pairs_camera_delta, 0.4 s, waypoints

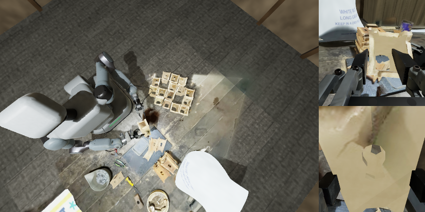R -158 262 1154, 90 -39 19, 38 51 -77, 80. L -161 114 1079, 38 92 -5, -91 37 -20, 36. Camera 1449, 0 -17 -98

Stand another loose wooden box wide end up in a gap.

R: position x=+0 y=-1 z=-3 rotation rx=+0.1 ry=+0.4 rz=-0.1 grip=-42 | L: position x=+26 y=+51 z=+3 rotation rx=-0.5 ry=+0.5 rz=-0.1 grip=-1
